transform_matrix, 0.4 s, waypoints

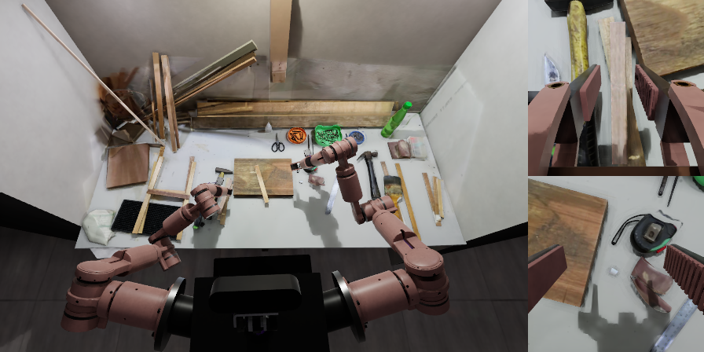R 529 -205 133, 39 9 -92, 22 -98 0, 80. L 455 154 62, 39 -12 -91, -30 -95 -1, 32. Camera -25 -18 1175, 44 -1 -90, -4 -100 -1
right matrix: 0.895 0.219 0.388 0.529 0.201 -0.976 0.087 -0.205 0.398 0.000 -0.918 0.133; gripper: 0.080
left matrix: 0.870 -0.301 0.391 0.455 -0.277 -0.954 -0.118 0.154 0.408 -0.006 -0.913 0.062; gripper: 0.032

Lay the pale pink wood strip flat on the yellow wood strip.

right matrix: 0.895 0.219 0.388 0.529 0.201 -0.976 0.087 -0.205 0.398 0.000 -0.917 0.133; gripper: 0.081
left matrix: 0.871 -0.299 0.390 0.454 -0.277 -0.954 -0.112 0.154 0.406 -0.010 -0.914 0.032
